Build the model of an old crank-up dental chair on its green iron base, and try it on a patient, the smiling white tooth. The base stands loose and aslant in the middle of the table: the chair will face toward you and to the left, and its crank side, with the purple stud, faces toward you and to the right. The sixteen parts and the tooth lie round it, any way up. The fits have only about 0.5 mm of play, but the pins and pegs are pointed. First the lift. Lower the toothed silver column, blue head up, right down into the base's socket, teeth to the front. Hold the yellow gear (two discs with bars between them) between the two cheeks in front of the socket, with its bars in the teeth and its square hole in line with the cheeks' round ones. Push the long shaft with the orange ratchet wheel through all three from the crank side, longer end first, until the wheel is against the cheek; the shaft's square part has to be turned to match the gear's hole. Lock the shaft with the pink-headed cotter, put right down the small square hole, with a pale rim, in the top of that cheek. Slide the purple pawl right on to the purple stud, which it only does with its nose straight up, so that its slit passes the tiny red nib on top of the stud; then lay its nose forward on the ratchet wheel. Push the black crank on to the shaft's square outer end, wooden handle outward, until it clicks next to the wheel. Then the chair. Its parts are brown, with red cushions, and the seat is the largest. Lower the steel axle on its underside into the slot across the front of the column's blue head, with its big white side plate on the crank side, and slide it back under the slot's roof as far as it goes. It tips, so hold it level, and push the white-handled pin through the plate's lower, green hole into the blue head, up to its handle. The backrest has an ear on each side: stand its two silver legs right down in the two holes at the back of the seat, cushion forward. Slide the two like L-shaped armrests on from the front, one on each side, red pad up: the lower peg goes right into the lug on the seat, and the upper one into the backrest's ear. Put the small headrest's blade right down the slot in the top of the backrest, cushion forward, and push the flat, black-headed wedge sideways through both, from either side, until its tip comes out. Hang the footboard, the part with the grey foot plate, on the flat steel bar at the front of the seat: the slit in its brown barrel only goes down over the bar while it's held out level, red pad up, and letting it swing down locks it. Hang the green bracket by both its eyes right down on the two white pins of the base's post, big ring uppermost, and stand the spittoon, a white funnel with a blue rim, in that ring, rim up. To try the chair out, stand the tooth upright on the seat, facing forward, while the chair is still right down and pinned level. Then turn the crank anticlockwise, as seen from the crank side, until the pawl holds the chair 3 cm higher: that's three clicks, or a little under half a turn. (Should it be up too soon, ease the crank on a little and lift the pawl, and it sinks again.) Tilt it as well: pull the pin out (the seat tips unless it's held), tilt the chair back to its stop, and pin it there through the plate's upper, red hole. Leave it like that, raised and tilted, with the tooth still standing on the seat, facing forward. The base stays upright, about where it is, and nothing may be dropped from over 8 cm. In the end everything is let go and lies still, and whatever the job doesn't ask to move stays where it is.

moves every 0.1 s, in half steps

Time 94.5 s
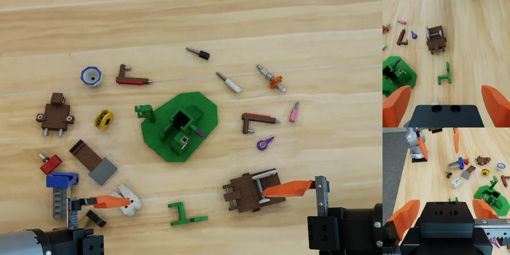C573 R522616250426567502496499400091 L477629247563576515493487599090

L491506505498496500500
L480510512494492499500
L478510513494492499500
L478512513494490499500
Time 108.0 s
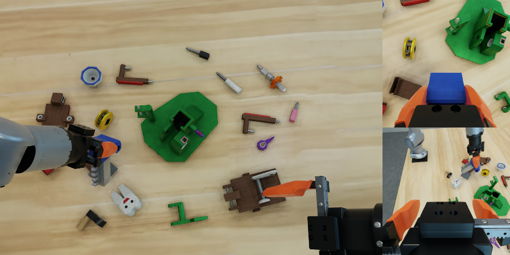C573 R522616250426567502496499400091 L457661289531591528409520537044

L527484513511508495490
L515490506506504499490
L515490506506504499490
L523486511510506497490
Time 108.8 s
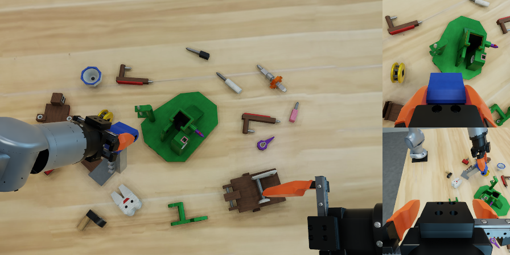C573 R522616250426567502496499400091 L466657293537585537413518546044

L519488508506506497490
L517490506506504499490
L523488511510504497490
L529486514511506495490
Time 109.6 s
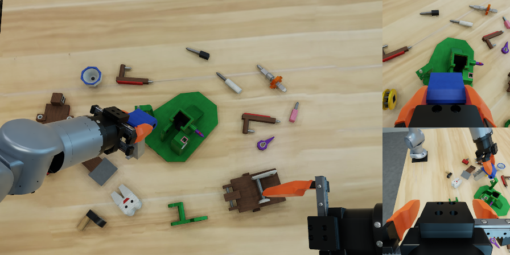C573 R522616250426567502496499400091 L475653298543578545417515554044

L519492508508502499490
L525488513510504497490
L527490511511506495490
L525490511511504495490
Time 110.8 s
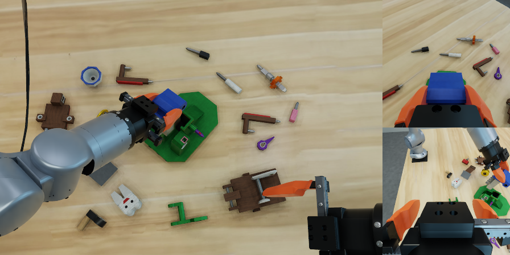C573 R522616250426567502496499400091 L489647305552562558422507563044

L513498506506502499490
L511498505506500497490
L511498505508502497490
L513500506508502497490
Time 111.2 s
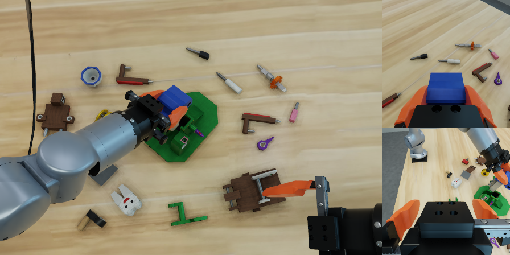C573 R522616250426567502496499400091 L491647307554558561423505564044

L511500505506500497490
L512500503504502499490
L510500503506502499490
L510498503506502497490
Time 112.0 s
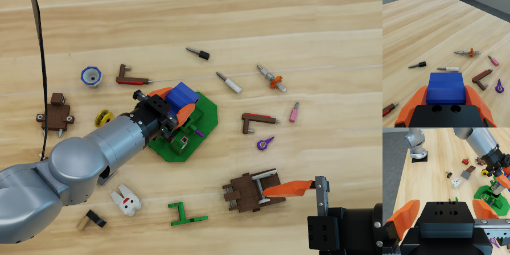C573 R522616250426567502496499400091 L495647308556551565424502565044

L509502505
L508506503504500499490
L507504505
L506506503
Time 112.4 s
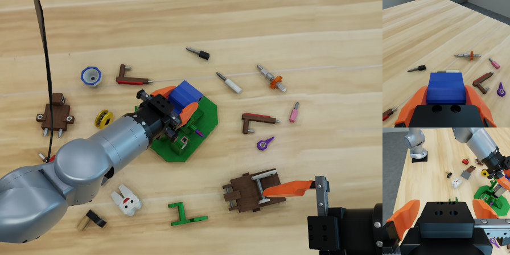C573 R522616250426567502496499400091 L496649309557549566424501565044

L504500501
L504498501
L502496500
L502496502
L502496502
L502496502
hold
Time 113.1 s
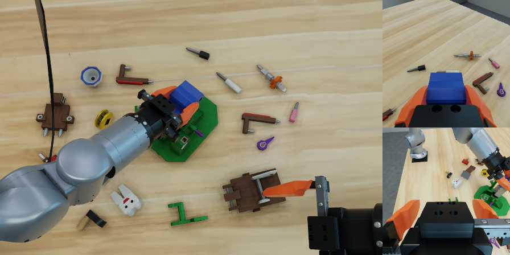C573 R522616250426567502496499400091 L496649310557549566424501565044

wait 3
L496506498502500500490
L492510497
L493518495
L498516500
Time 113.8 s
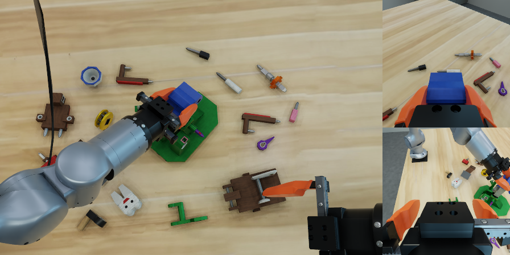C573 R522616250426567502496499400091 L495650309557548566424501565044

L500518500
L498518500
L498520498
L498522498
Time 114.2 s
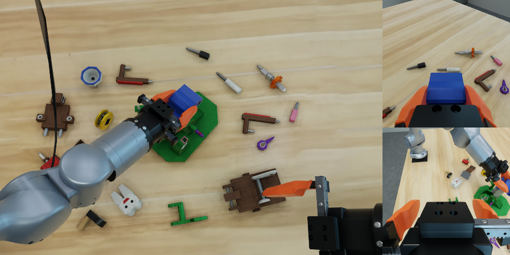C573 R522616250426567502496499400091 L495653309557548566424501565044

L498526498
L498528498
L498524500
L498524500
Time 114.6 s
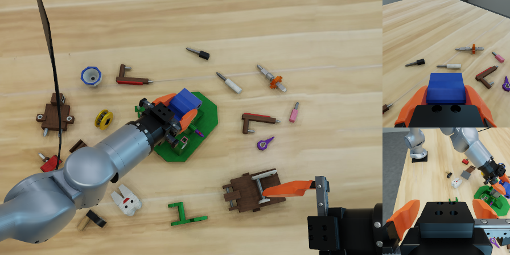C573 R522616250426567502496499400091 L496658309557548566424501565044

L498526498
L498524498
L498516498
L498516498
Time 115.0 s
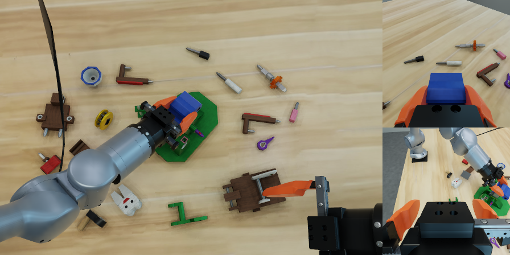C573 R522616250426567502496499400091 L496661309557548566424501565044

L498518500
L498518500
L498516498
L498514498
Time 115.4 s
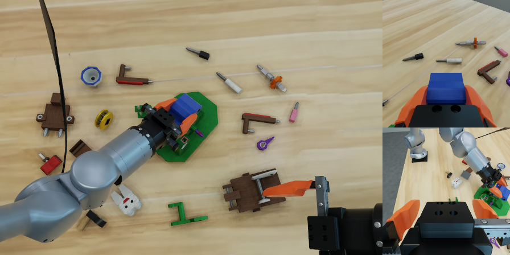C573 R522616250426567502496499400091 L496664309557548566424501565044

L498514498
L498514498
L498514498
L498512500
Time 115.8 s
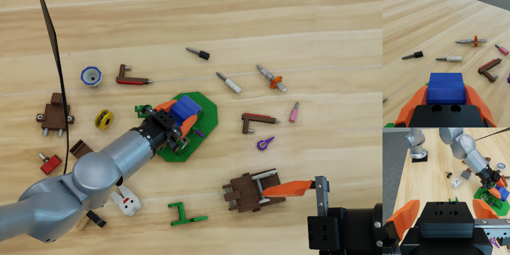C573 R522616250426567502496499400091 L496666309557548566424501565044

L498512500
L498514498
L498512498
L498512498
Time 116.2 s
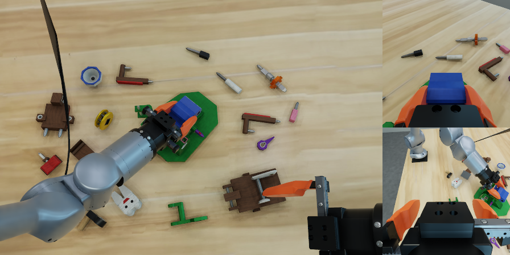C573 R522616250426567502496499400091 L496667309557548566424501565044

L498514498
L498516498
L498514498
L498510498
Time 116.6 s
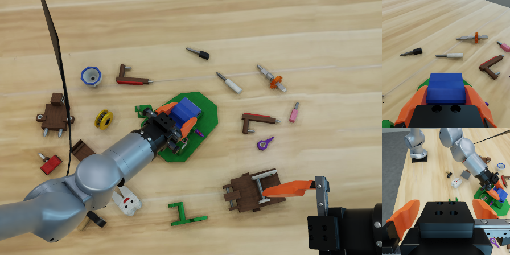C573 R522616250426567502496499400091 L496669309557548566424501565044

L498508498
L498506498
L498506498
L498506498
L498506498
L498506498
L498506498
L498506498
L498506498
L498506498
L498506498
L498506498
L498506498
L498502500
L500500500
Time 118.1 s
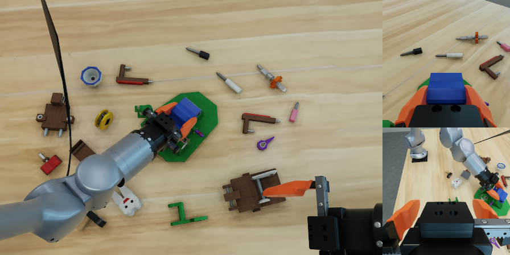C573 R522616250426567502496499400091 L496669309557548566424501565044

L500500500500500500514
L500500500500500500513
L500500500500500500509
hold
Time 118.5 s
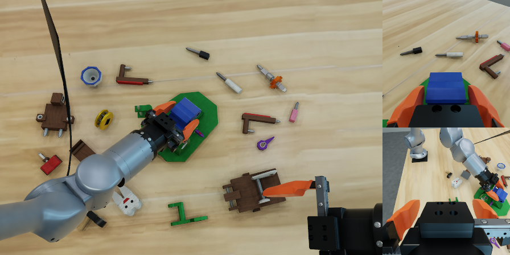C573 R522616250426567502496499400091 L495669309557548566424501565055

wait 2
R503506508498504500500 L493492493
R506512519496506498500 L486486484
R509516523494508497500 L484482480
R506512515496506498500 L491488489
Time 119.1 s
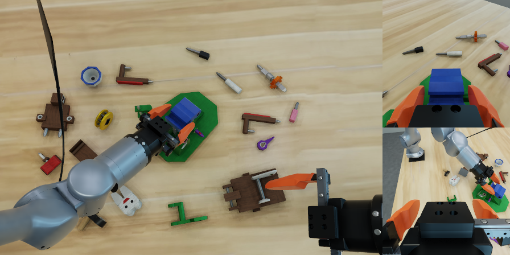C573 R524618253426568503492496400091 L493667307557548566424500565055

R506512515499506496460 L493490491
R507516521499508494460 L489490489
R509518525499510494460 L487486488
R509516525499510494471 L487486488
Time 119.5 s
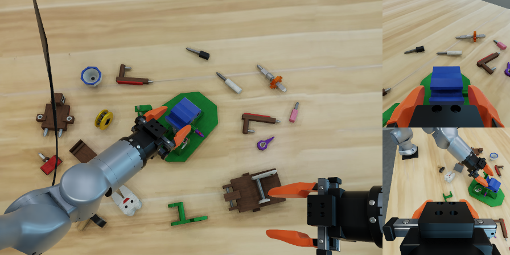C573 R525621257429570507487496401039 L491665305557548566424500565055

R509518523499508494484 L487484488
R507516521499508494495 L489486489
R509516521499508494500 L485486492500500500482
R509516523499508494500 L481484492500498500482
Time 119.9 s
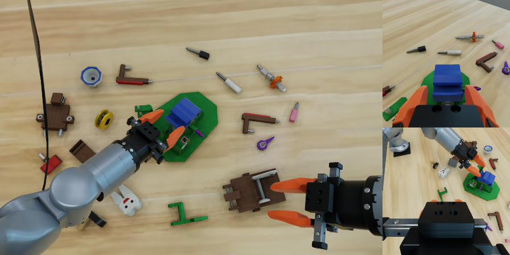C573 R527624261433573510481496402029 L489663303557548566424500565043

R509516525499508494500 L479482493498498502491
R509516525501508494500 L479482493
R509516525501510494500 L480476497
R509518523499510494500 L479480493500498502500
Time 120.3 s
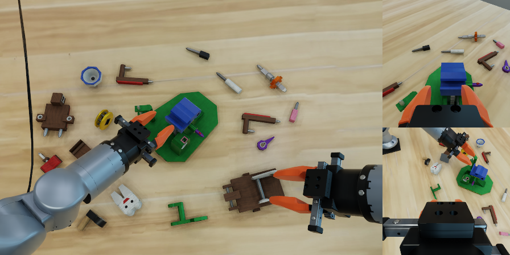C573 R529628266437576514475498403029 L484660301556550566423500564038

R509518523499508494500 L479482493
R509516521499506496500 L484482496
R509516521501508496500 L480486497498498502500
R509516523501508496500 L474488497
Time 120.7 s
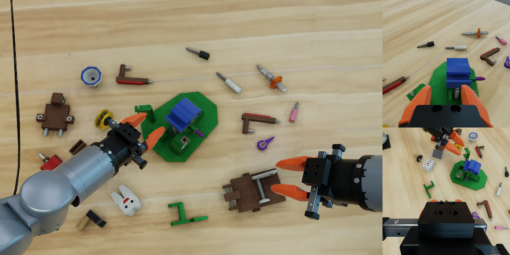C573 R531631271440578518470498405029 L480657300554552566423500564038

R507516521499506494500 L474480501500498502500
R509518523499508494500 L472486498498498504500
R509516523501508496500 L474484499498498502500
R509516523501508496500 L474484501498498502500
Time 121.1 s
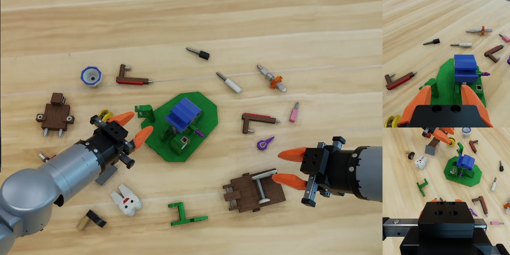C573 R532634275444580521465500406029 L474655299552555565422499563038

R509518525499508496500 L474484499498498504500
R509518523499508496500 L474484499
R511518524501508494500 L474490501498498502500
R509516523501508496500 L471500502496496501500
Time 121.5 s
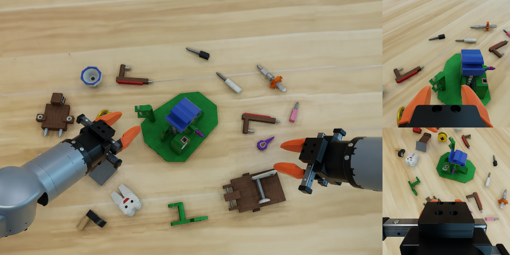C573 R534637280447582524460501408029 L469654299550558565421499562038

R509516523501508496500 L471498504498496502500
R511518524501508496500 L469500502498496502500
R509518523499506496500 L470502500496496501500
R511518524499506494500 L470504500496496503500
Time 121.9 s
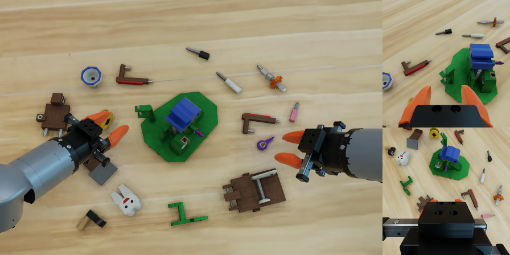C573 R536640284451583526456502410029 L463655299547561564420499559038

R511518524501508494500 L471500502498496502500
R507516521501508496500 L473500503498496502500
R507516521501506496500 L474508501
R509518523501506496500 L477514503496498501500
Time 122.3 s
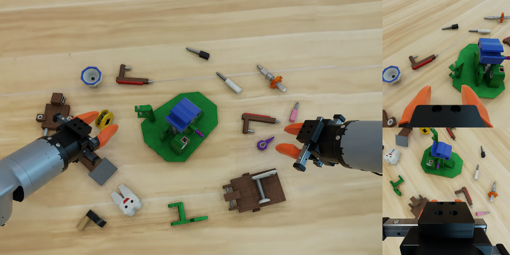C573 R538643289455584529452504413029 L458656300545563564418499558038

R511518524501506496500 L477518503496496501500
R511518522501506496500 L477518505496496501500
R509518521501506496500 L475520503496496503500
R509518523501506496500 L475520503496496503500
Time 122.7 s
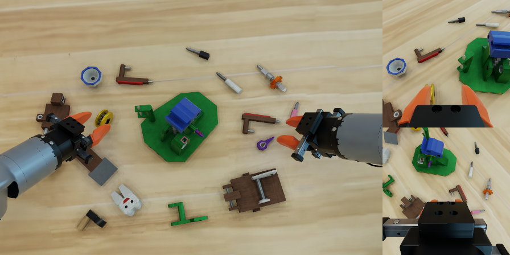C573 R539646294458585532448506415029 L453659301542565563417500556038

R511518524501508496500 L475522503496496503500
R511518522501508496500 L478520501496496501500
R509518521501506496500 L484520502
R509520521501506494500 L487522504498498502500
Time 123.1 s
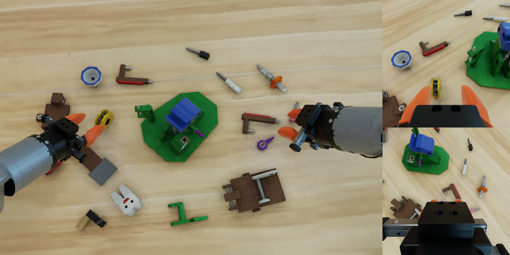C573 R541650298462586534444509417029 L449663301540567563416500554038

R509520521503506494500 L487524504496498501500
R509518521502506496500 L487524506496498501500
R509520521501506496500 L485524504
R511520524501506496500 L487522504498498502500
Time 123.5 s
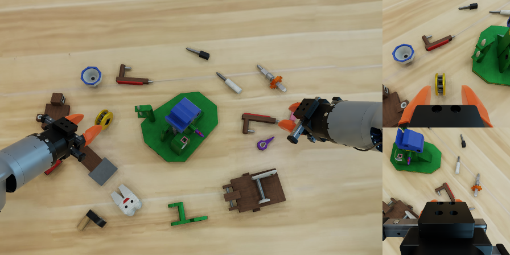C573 R543653303466586537442512420029 L447668302539568562415500553038

R511520524501506496500 L487524504498496502500
R510516519501506496500 L487520504
R508518519501506494500 L492518501
R509520521503506494500 L498514502
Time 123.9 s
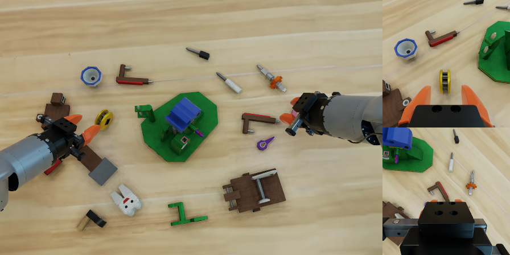C573 R545657307471587540439515422029 L445671303538569562414500552038

R507518521502506496500 L500514502498498500500
R510520519501506496500 L498514504
R509520521501506494500 L498514504
R511520522503506494500 L498514502
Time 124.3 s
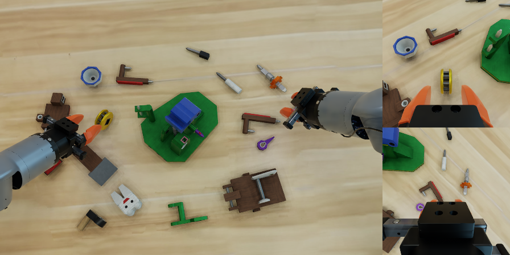C573 R547660311475587542436518425029 L445674304537569562414500551038

R507518523502506496500 L500514502
R508518519501506496500 L500512502
R508518519503504494500 L498506500
R509520521503504494500
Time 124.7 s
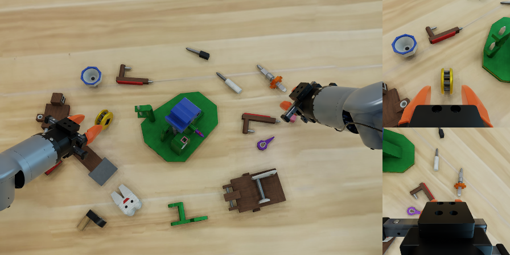C573 R548663316480587545434522428029 L445675305537569562414500551038

R510522519503504494500
R510522519503506492500
R508522519503506492500
R504522519503504494500
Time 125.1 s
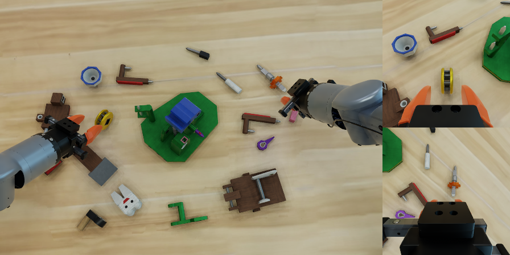C573 R550667320486587548433527431029 L445675305537569562414500551038

R506522519503504494500
R506520517501504494500
R506520515501504494500
R504518517503504494500
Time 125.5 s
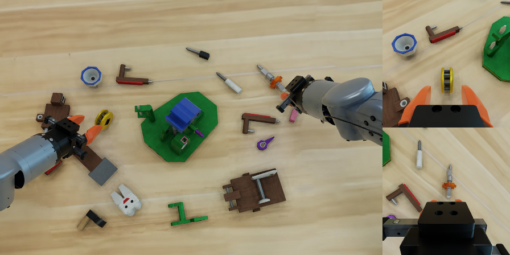C573 R551671324491586550432531434029 L445675305537569562414500551038

R504520513503504494500
R503518510
R503518510502502496500
R505516511503502494500
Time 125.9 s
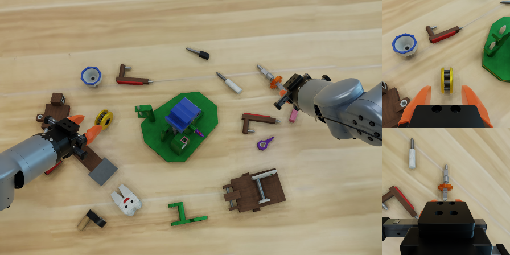C573 R552674327495585552432535436029 L445675305537569562414500551038

R503516506501502494500
R499512508
R499510508502502498500
R501508508
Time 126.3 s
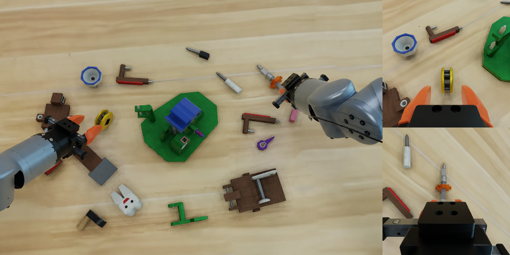C573 R553676329497585553432537437029 L445675305537569562414500551038

R502508502
R502508502500500498500
R501510504
R501510504
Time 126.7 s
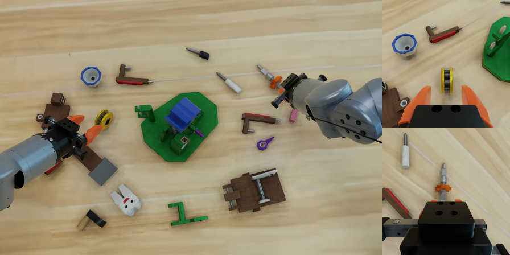C573 R553678329498585553432538437029 L445675305537569562414500551038

R501510504500502498500
R503510504
R499510504
R499510504
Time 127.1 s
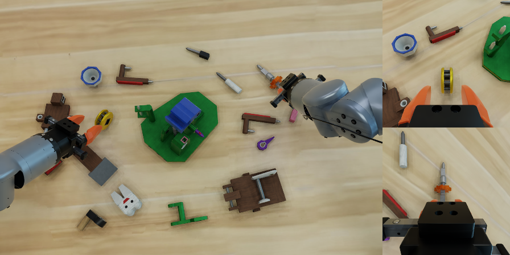C573 R553680330499584554431538438029 L445675305537569562414500551038

R501510504
R503510504500502498500
R504510502
R500506500
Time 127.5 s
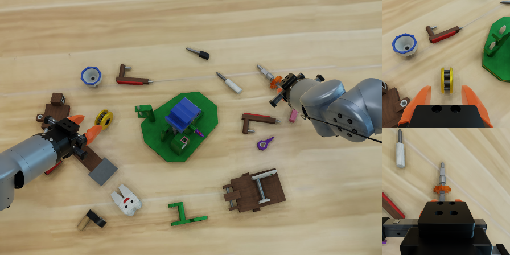C573 R553681331500584554431539439029 L445675305537569562414500551038

hold
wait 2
L503506504
L505512507498500500500
L505514505
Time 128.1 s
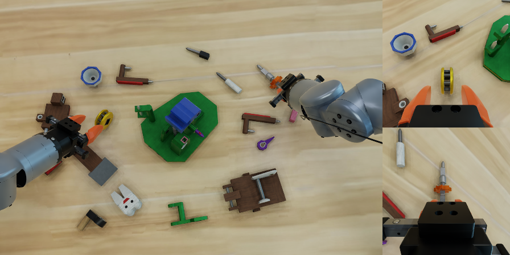C573 R553681331500584554431539439029 L445677305537569562414501551038

L507510505
L505508505
L503510504
L503510504
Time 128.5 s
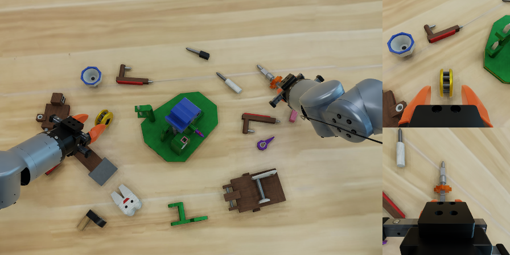C573 R553681331500584554431539439029 L446678306537569562414501551038

L503510504
L503510504
L503510504
L502508502
